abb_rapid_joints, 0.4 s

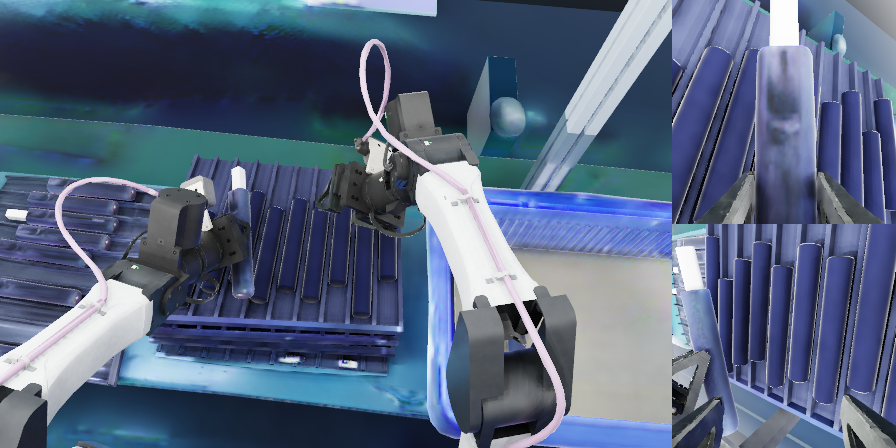R joints 15 113 97 -56 -32 21, 404 -27 323, 11 58 -81, 2 -81 -58, 61. L joints -12 84 42 -3 6 -37, 374 131 275, 67 -26 -69, 19 -85 50, 30. Camera 8 -46 1051, 46 3 -89, 10 -100 2
T_ROB_R: MoveAbsJ [15.1,113.4,97.4,-56.2,-31.9,21.1], vmax, fine, tool0;
T_ROB_R: g_MoveTo 61.2;
T_ROB_L: MoveAbsJ [-12.2,83.6,42.2,-2.8,6.3,-37.5], vmax, fine, tool0;
T_ROB_L: g_MoveTo 30.3;

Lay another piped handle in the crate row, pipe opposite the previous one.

T_ROB_R: MoveAbsJ [19.3,119.4,104.2,-55.9,-30.9,26.9], vmax, fine, tool0;
T_ROB_R: g_MoveTo 61.9;
T_ROB_L: MoveAbsJ [-16.3,87.9,42.6,4.2,11.5,-37.6], vmax, fine, tool0;
T_ROB_L: g_MoveTo 0.0;
